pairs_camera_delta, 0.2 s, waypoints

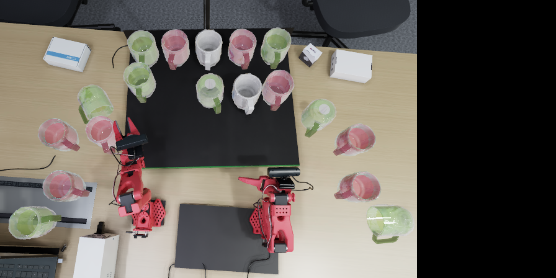R 184 124 865, 0 -18 98, 98 19 3, 116. L -264 -53 845, -25 -87 43, 97 -25 8, 35. Camera 919, 0 -25 -97

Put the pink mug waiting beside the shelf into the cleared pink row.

L: position x=-15 y=+19 z=-20 rotation rx=-3.7 ry=+0.2 rz=-4.5 grip=+1
